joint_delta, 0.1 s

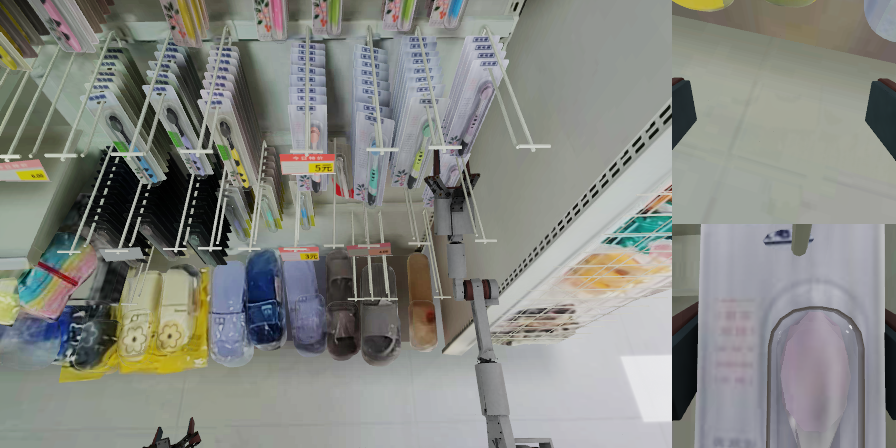R joints 147 -93 -62 -40 -30 -25 7, 969 -417 644, 86 -18 47, -20 -98 -1, 55. L joints -80 -88 102 -102 14 46 -17, 637 401 136, 74 1 -68, 1 -100 -1, 78. Torso joints 129. Base. Camera 458 -24 1362, 48 -11 -87, -26 -97 -2

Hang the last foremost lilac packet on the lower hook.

R508503504515500494496459 B500500500
